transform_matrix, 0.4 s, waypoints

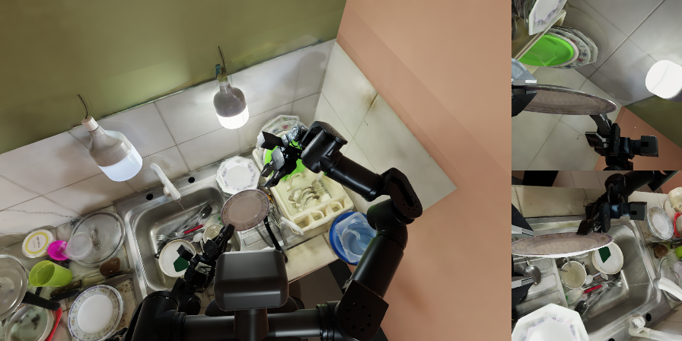R 440 -67 327, -29 57 -77, 96 16 -24, 41. L 318 77 178, 77 -58 27, -61 -54 59, 3. Camera 15 -22 1194, 47 -1 -88, -5 -100 -2
right matrix: 0.016 0.958 -0.287 0.440 0.806 0.157 0.571 -0.067 0.592 -0.241 -0.769 0.327; gripper: 0.041
left matrix: 0.195 -0.608 0.769 0.318 0.614 -0.536 -0.579 0.077 0.765 0.586 0.269 0.178; gripper: 0.003

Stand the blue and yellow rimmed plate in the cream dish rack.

right matrix: 0.011 0.955 -0.296 0.429 0.802 0.168 0.573 -0.050 0.597 -0.244 -0.764 0.302; gripper: 0.030
left gripper: 0.000
